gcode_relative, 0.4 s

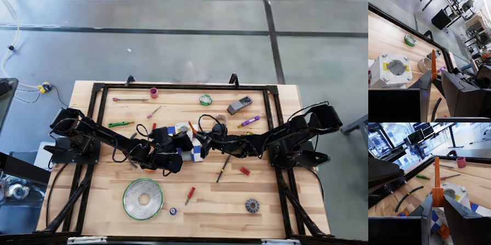R 32 -52 166, 47 84 -27, 74 -54 -40, 13. L 15 9 210, 74 -56 -38, -17 -70 70, 13. Camera -314 6 1024, 42 0 -91, 1 -100 1

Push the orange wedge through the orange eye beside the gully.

T1 G91 G1 X1.0 Y-14.6 Z-3.2 A-6.3 B-2.7 C3.7 S0.0
T2 G91 G1 X-12.3 Y4.8 Z-15.8 A6.0 B-3.0 C-2.1 S11.8
